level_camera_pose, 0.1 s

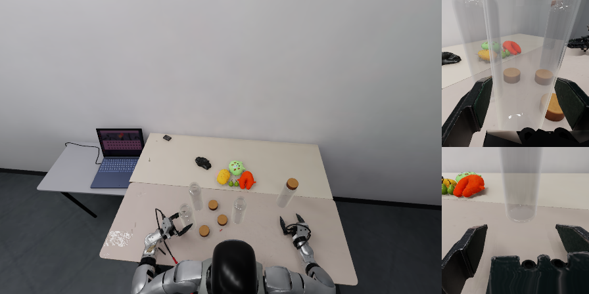R 342 976 361, -19 17 97, 98 3 19, 81. L -151 914 329, 81 3 59, 59 -1 -81, 63. Camera 1017, 0 77 64, 100 0 0
R586744340481517597598503519081 L462729332581503559559499419063

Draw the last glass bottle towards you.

R587743340482516597598500518081 L462729332581503558559499419022
